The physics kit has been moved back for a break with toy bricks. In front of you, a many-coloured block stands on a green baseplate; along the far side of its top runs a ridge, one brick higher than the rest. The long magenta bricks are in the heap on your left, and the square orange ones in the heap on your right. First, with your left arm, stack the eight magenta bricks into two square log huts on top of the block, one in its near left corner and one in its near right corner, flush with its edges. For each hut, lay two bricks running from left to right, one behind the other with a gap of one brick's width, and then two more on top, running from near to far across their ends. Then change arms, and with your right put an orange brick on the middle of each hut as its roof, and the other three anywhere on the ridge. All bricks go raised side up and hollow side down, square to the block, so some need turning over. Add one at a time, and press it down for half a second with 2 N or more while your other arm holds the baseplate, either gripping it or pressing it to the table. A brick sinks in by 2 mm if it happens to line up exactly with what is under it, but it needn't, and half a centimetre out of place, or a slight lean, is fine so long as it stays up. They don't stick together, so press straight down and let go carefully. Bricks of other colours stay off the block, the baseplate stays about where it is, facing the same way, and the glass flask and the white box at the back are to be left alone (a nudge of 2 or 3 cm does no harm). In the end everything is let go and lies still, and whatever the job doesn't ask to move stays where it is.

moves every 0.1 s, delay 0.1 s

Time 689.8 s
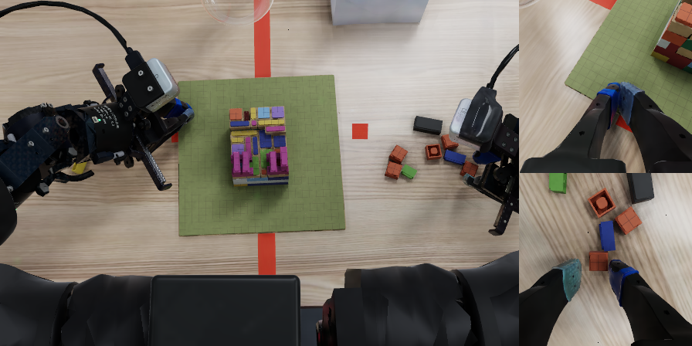C572 R555708317464592516543501590021e581621271 L474707335568561540550500413000e430637277

R501502501500499500486
R501501501500499500486
R501499501500500500492
R500500500500500500493
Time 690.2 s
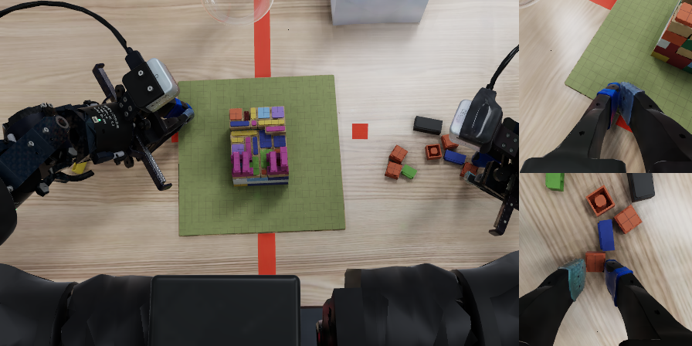C572 R555709317464592516542501591014e580622271 L474707335568561540550500413000e430637277

R500500500500500499494
R501500500500500499494
hold
hold
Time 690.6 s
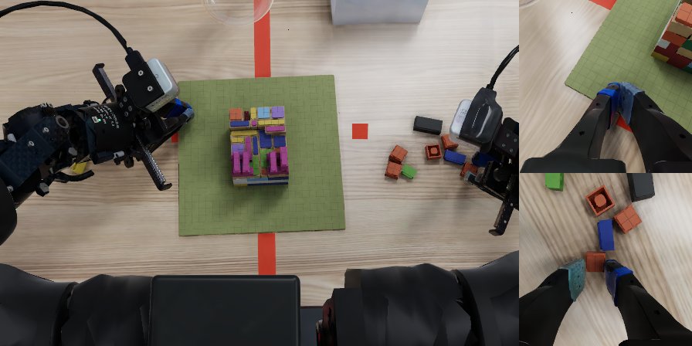C572 R555709317464592516542501591014e580622271 L474707335568561540550500413000e430637277

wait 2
R501495500
R500490500
R497482501501497501490
R494476502501493501490
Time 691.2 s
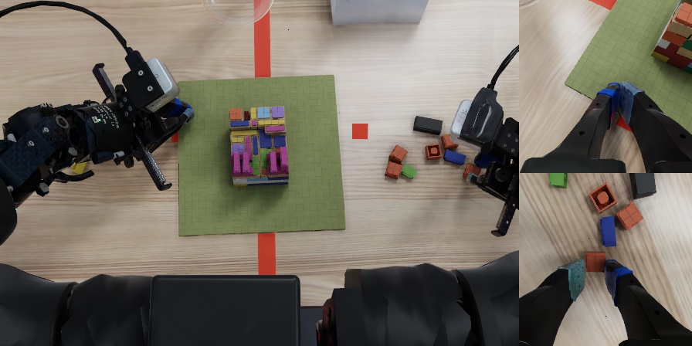C572 R555707316465592515541501591014e581620271 L474707335568561540550500413000e430637277

R481468504501491502490
R469463504501491502490
R453465504502491502490
R446469503502491502490
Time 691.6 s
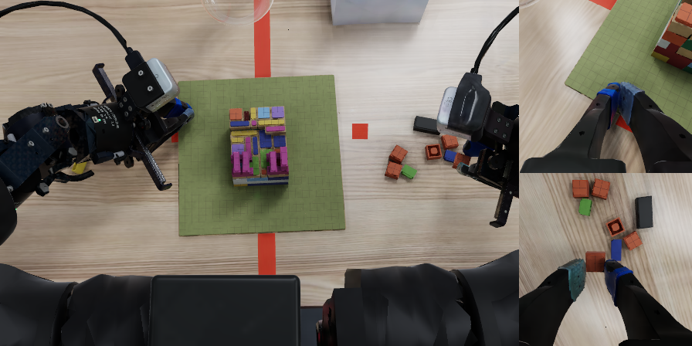C572 R548696316464593511532501595014e584616270 L474707335568561540550500413000e430637277

R441474502501490502490
R438478503501490503490
R437483503502491503490
R438487502501491502490
